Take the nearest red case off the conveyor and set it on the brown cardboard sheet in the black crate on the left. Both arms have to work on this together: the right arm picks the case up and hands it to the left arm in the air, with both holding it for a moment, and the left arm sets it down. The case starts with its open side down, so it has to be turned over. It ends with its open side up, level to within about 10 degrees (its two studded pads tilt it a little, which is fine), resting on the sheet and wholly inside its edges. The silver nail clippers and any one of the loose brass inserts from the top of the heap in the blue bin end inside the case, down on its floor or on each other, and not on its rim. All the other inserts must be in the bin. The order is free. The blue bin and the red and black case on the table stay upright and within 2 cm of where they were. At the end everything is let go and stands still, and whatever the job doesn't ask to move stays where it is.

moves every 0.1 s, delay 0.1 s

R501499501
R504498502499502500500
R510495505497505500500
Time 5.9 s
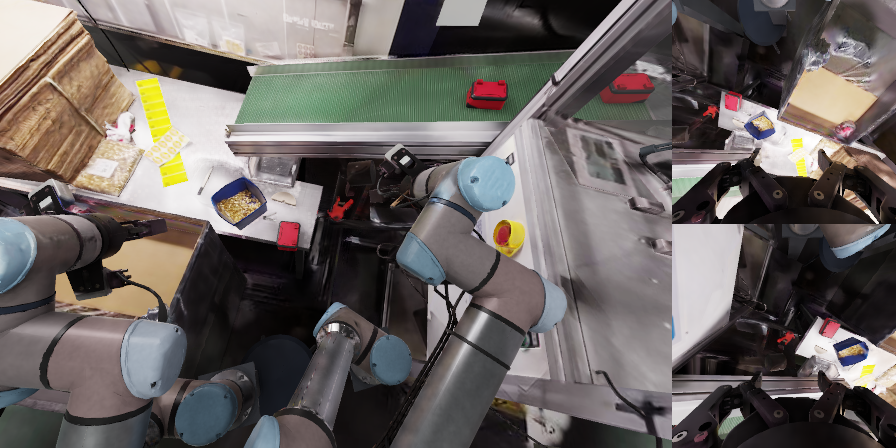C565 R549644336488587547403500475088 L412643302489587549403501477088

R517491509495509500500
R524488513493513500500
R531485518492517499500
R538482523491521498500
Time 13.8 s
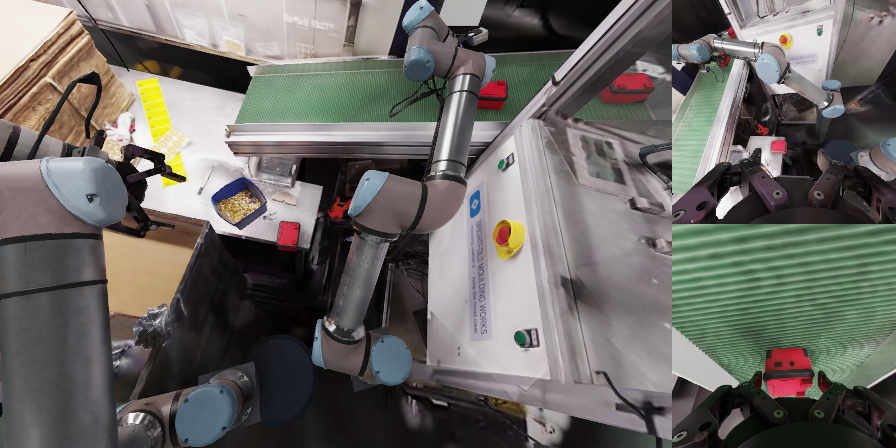C565 R628640433585550487520490597088 L440626309564576513495521402088

R507501497 L510494503493490489500
R506501497 L509495503493491490500
R506501497501501500500 L508495503494491490500
R505500497 L507495502495492491500
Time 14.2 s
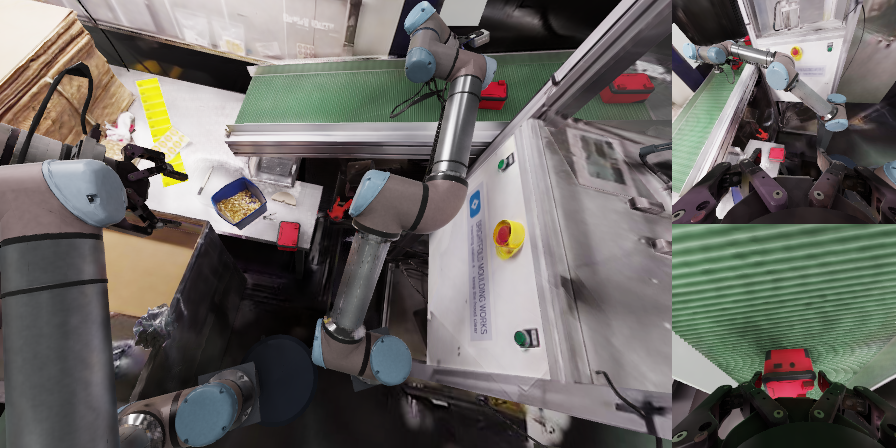C565 R629641433585550487521490597088 L442625310570570514505515401088

R505500498 L506496502495493492500
R504500498 L506496501496494493500
R504499498 L505496501496494494500
R504499498 L505497501497495495500
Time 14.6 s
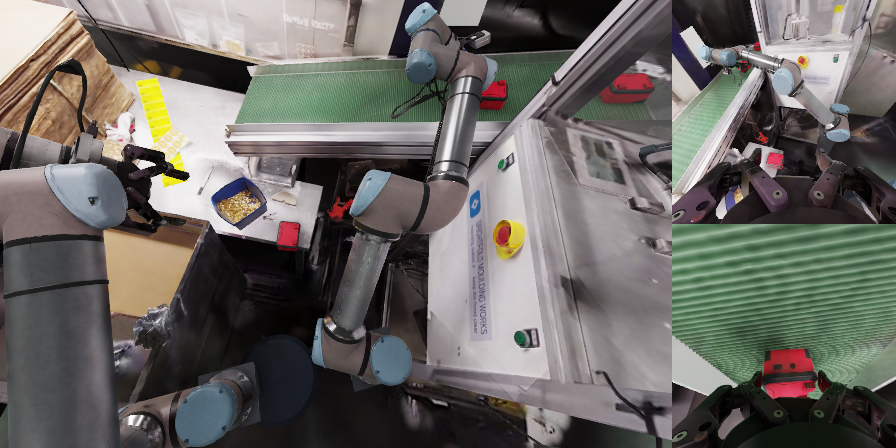C565 R630642432585551487521489597088 L444624310574566516513509401088

R503499498 L504497501497495495500
R502498498 L504497501498496495500
R502498498 L504497501498496496500
R502498498 L503497501498496496500
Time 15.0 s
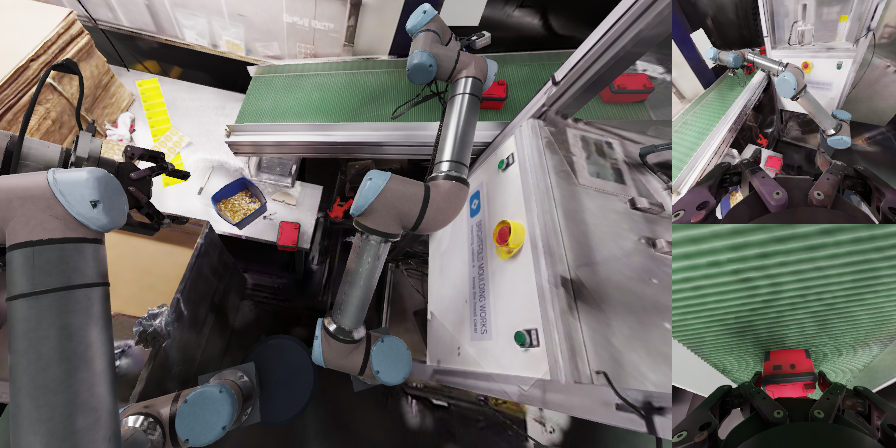C565 R631642432585551487522489597088 L445623310576563517517507402088

R501498498 L503498501497496496500
R501498498 L503498501497496496500
L504498501497496496500
L504497501498496496500
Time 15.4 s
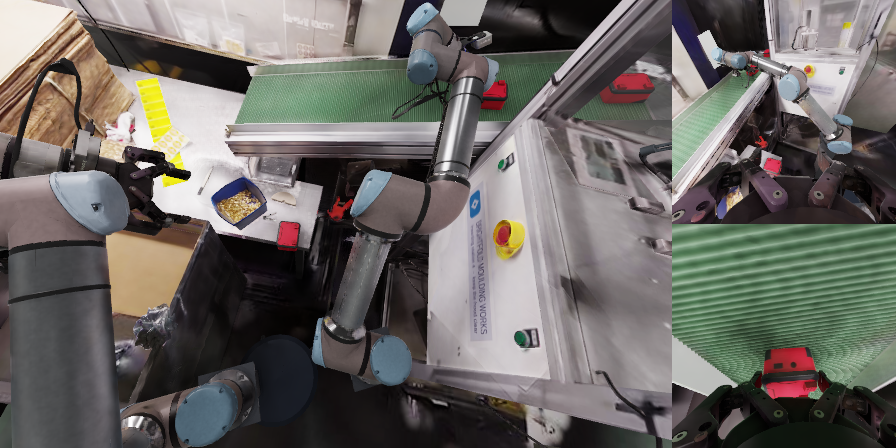C565 R631641432585551487522489597088 L446623311577561518520504402088

L504497501498496496500
L504497501498496495500
L503498501498497496500
L502498501498498497500
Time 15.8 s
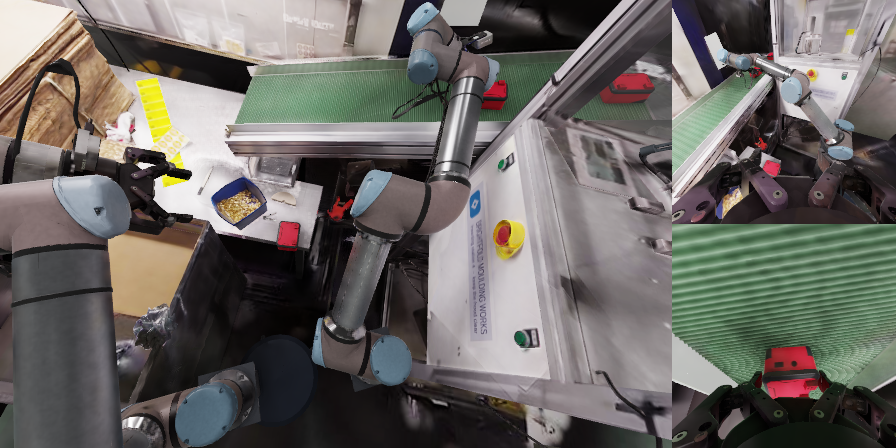C565 R631641432585551487522489597088 L447622311579558520524501403088

hold
hold
hold
hold
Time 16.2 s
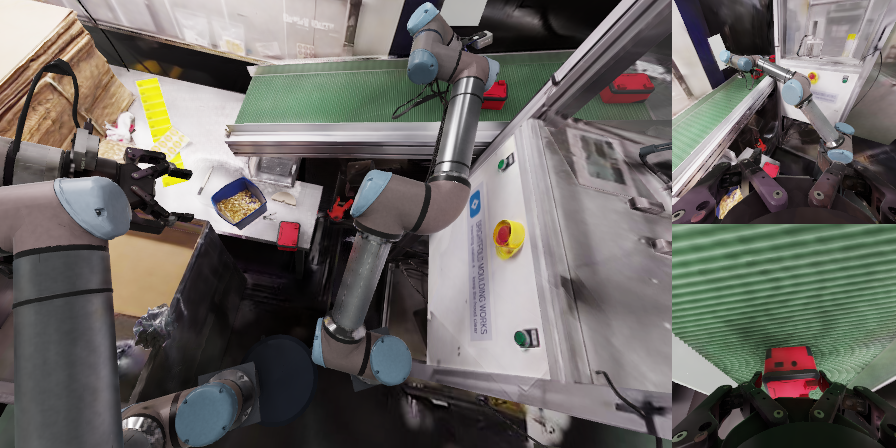C565 R631641432585551487522489597088 L447622311579558520524500403088

hold
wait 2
R500501501500500500460
R500501501500500500460
R500501501500500500460
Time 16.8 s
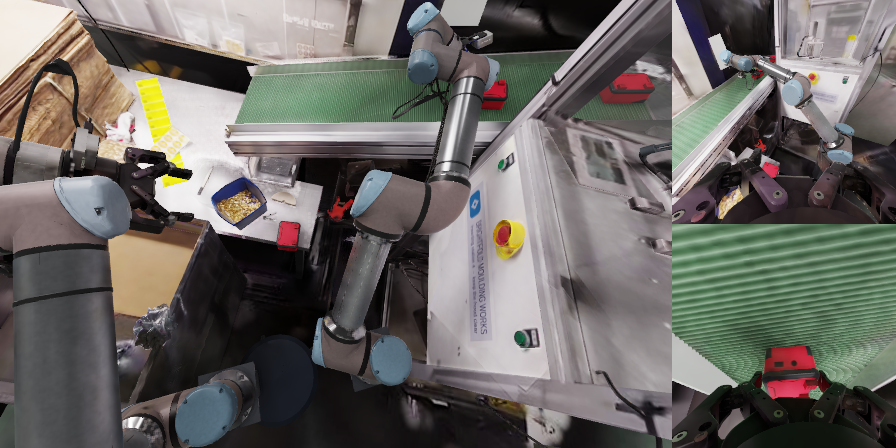C565 R631641432585551487522489597088 L447622311579557520525499403088

hold
R500501500499500500460
R500501500499500500460
R500501500499500500460
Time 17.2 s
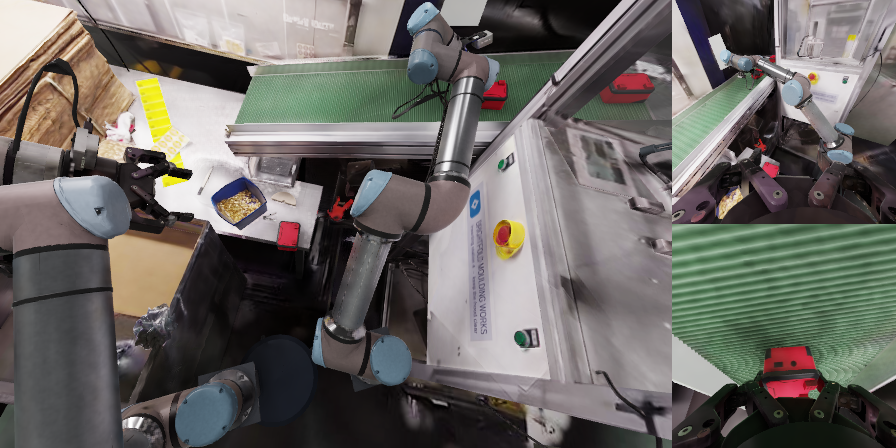C565 R631641432585551487522489597080 L447622311579557520525499403088

hold
hold
hold
hold
